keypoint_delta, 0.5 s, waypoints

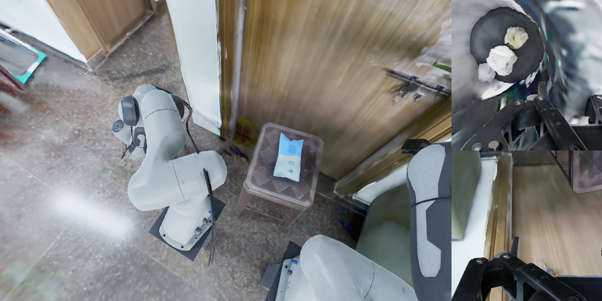R 504 551 251, 17 89 42, -86 -8 51, 87. L -474 1283 628, 11 99 8, -85 13 -51, 35. Camera 1500, 0 89 45, 100 0 0

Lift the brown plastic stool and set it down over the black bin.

R515555538452519516453480503 L514422483480515486569477531
